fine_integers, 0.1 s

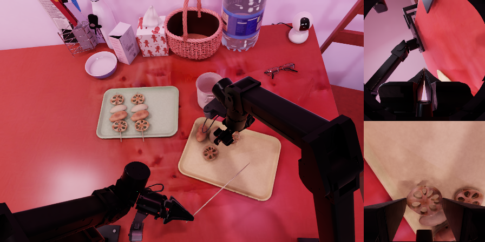R 351 -83 51, 0 1 -100, -72 69 1, 54. L 88 42 97, -25 -92 -31, 36 20 -91, 1. Camera 2 -4 778, 48 11 -87, 7 -99 -9
35107,-8308,5104,-12321,28867,125,5409,8753,4204,9720,7110,24222,-18369,136

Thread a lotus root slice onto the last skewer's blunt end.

33940,-9690,6993,-8125,30173,-88,5016,8753,4203,9721,7130,24197,-18363,0
